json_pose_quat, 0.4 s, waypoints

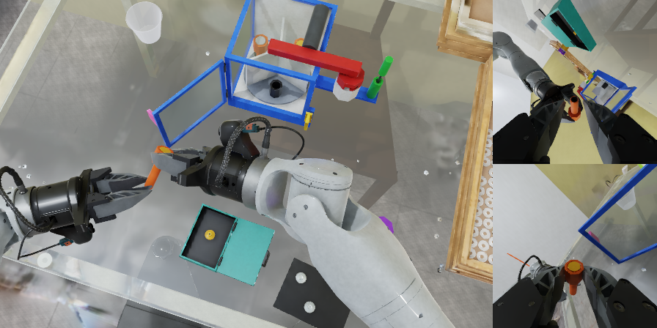R 326 155 152, 10 94 -32, 57 -32 -76, 26. L 285 180 121, 53 -85 -2, 67 43 -61, 29. Camera 123 -42 834, 32 10 -94, 30 -95 0
{"right": {"position": [0.326, 0.155, 0.152], "rotation": [0.543, -0.783, -0.217, -0.212], "gripper": 0.026}, "left": {"position": [0.285, 0.180, 0.121], "rotation": [0.473, 0.127, 0.701, -0.518], "gripper": 0.029}}

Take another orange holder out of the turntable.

{"right": {"position": [0.323, 0.162, 0.152], "rotation": [0.539, -0.784, -0.220, -0.216], "gripper": 0.000}, "left": {"rotation": [0.473, 0.128, 0.702, -0.517], "gripper": 0.030}}
